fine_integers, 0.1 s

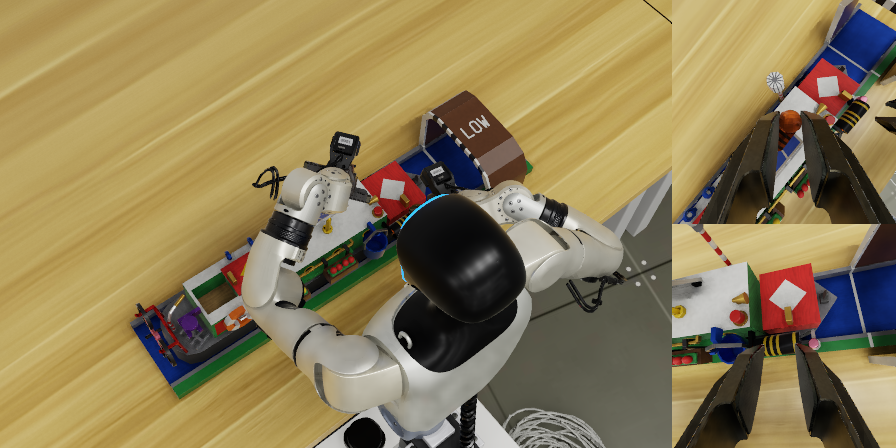R 225 -170 132, 63 6 -77, -12 -98 -17, 24. L 317 -86 199, 40 -47 -79, -79 -61 -4, 16. Camera -308 417 1554, 37 -29 -88, -62 -79 0
22488,-17043,13242,-28341,2614,-9977,2442,31696,-8556,19924,24552,-12305,8724,1580

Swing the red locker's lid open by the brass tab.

23457,-17510,12081,-29386,1606,-9727,2362,32602,-5477,20864,25070,-11008,9203,88
